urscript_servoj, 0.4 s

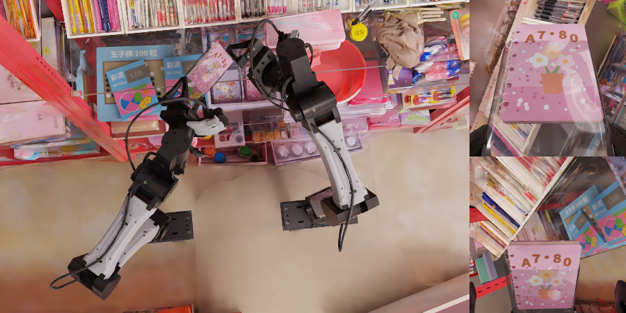R joints 19 83 108 -62 -24 72, 323 -41 395, 55 63 -56, -36 -43 -83, 98. L joints -41 51 59 -23 -22 55, 275 78 359, 93 -30 -23, -34 -41 -85, 81. Camera -99 16 1636, 17 -2 -99, -9 -100 0
servoj([0.3352, 1.4542, 1.8804, -1.0821, -0.4249, 1.2577]) # right
rq_move(2) # right
servoj([-0.7096, 0.8845, 1.0355, -0.4022, -0.3862, 0.9557]) # left
rq_move(45) # left

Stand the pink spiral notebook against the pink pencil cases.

servoj([0.4223, 1.4770, 1.7998, -0.9433, -0.3577, 1.3274]) # right
rq_move(1) # right
servoj([-0.7096, 0.8849, 1.0355, -0.4028, -0.3862, 0.9534]) # left
rq_move(83) # left
